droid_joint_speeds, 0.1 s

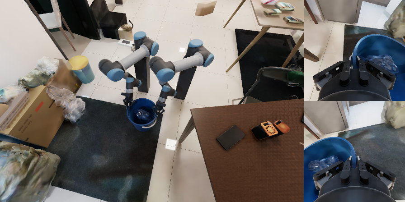R joints -211 0 122 -254 -63 -12, 504 -267 -407, 75 8 -66, -6 -98 -19, 17. L joints -227 -7 116 -239 -67 -39, 521 26 -409, 69 -17 -70, -7 -98 17, 17. Camera 1096 117 830, -50 -12 -86, -23 97 0

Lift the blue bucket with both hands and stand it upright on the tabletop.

[0.05, -0.12, 0.09, 0.01, -0.04, 0.05, 1.00, 0.04, -0.11, 0.10, 0.00, -0.02, 0.03, 1.00]
